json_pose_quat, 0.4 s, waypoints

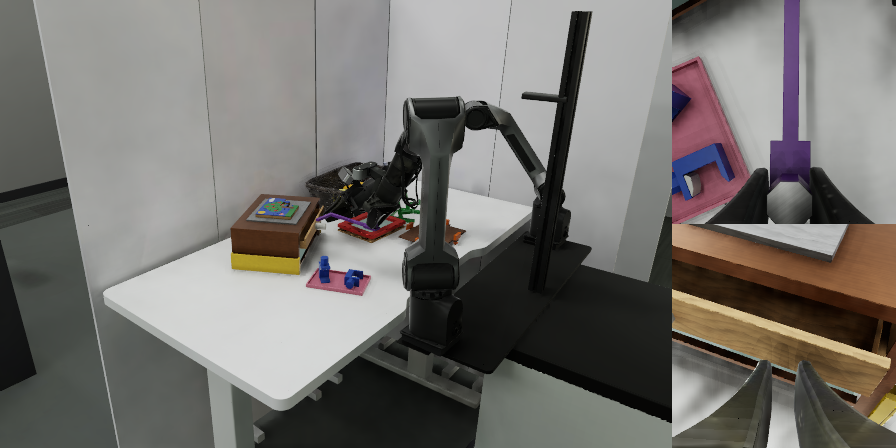R 461 47 77, 55 67 -50, 78 -63 0, 13. L 264 111 136, 43 -2 -90, -3 -100 0, 18. Camera -441 1112 636, 59 -71 -38, -77 -64 1
{"right": {"position": [0.461, 0.047, 0.077], "rotation": [0.215, -0.781, -0.374, -0.452], "gripper": 0.013}, "left": {"position": [0.264, 0.111, 0.136], "rotation": [0.005, 0.975, -0.013, 0.223], "gripper": 0.018}}

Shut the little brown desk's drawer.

{"right": {"position": [0.485, 0.053, 0.076], "rotation": [0.208, -0.787, -0.367, -0.451], "gripper": 0.012}, "left": {"rotation": [0.005, 0.975, -0.013, 0.222], "gripper": 0.004}}
